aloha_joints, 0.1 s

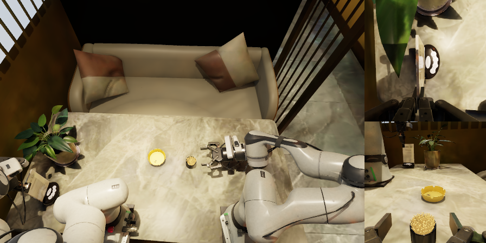R joints 83 -62 -119 -162 16 147 -136, 290 -116 106, -3 98 -22, 100 3 0, 88. L joints 20 -48 62 -155 47 119 46, 68 673 196, 4 1 -100, 0 -100 -1, 4. Camera -177 -13 1165, 54 0 -84, 2 -100 1
[0.352, -0.839, 1.082, -2.705, 0.813, 2.075, 0.797, 0.05, 1.455, -1.082, -2.069, -2.824, 0.275, 2.560, -2.370, 1.00]

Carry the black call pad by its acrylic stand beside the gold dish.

[0.519, -1.031, 0.958, -2.830, 0.784, 1.969, 0.813, 0.00, 1.455, -1.082, -2.069, -2.824, 0.275, 2.560, -2.370, 1.00]
